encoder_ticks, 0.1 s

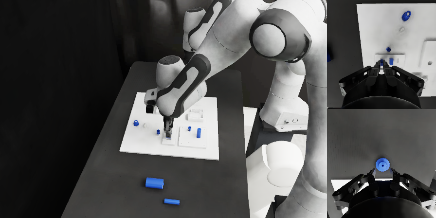R joints 1 7 -23 -151 8 156 14, 391 -416 72, -1 2 -100, -100 -3 1, 50. L joints -31 22 -2 -130 1 152 -81, 448 -42 53, -1 -1 -100, 3 -100 1, 9. Camera 345 798 880, 11 -76 -64, -99 -15 0
2054,2123,1788,331,2137,3822,2211,50,1697,2295,2023,567,2061,3775,1131,9

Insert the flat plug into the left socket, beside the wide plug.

2047,2152,1794,325,2164,3864,2183,50,1698,2289,2025,564,2062,3774,1132,0
